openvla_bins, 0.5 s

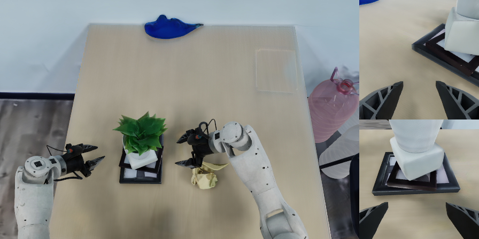R 3 125 1193, -77 27 58, 4 -88 46, 80. L -316 132 1228, 64 -18 75, 62 70 -36, 47. Camera 1194, -1 -46 -89

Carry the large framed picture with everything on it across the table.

117 134 143 128 128 128 255 143 132 135 129 128 128 0
